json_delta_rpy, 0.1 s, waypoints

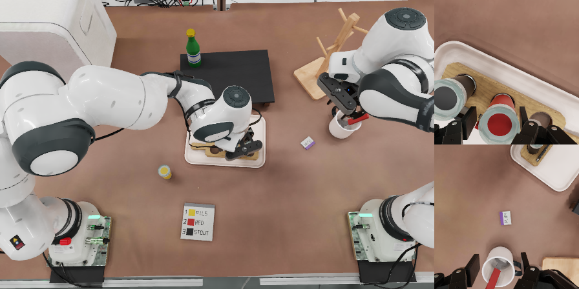R 307 -335 262, 0 0 -100, 83 56 0, 58. L 262 -23 55, -2 0 -100, -37 93 1, 58. Camera -96 26 1037, 35 1 -94, -1 -100 -2

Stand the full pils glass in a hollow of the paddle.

{"right": {"position": {"x": 0.0, "y": -0.1, "z": 0.0}, "rotation": {"roll": 0.3, "pitch": 0.4, "yaw": 0.1}, "grip": 0.67}, "left": {"position": {"x": -2.0, "y": 2.9, "z": 4.7}, "rotation": {"roll": 0.2, "pitch": -0.4, "yaw": -0.4}, "grip": 0.67}}
